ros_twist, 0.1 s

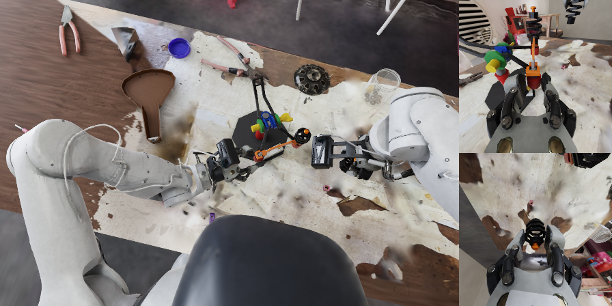R 410 -217 225, 3 3 -100, 100 8 3, 40. L 412 -1 125, 55 -84 -2, -84 -54 -6, 27. Camera 159 27 868, 31 7 -95, 22 -98 0

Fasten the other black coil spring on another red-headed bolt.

right_twist: {linear: {x: 0.000, y: 0.000, z: 0.000}, angular: {x: 0.00, y: 0.00, z: 0.00}}
right_gripper: {position: 0.000}
left_twist: {linear: {x: 0.001, y: 0.000, z: 0.015}, angular: {x: 0.00, y: 0.00, z: 0.00}}
left_gripper: {position: 0.000}
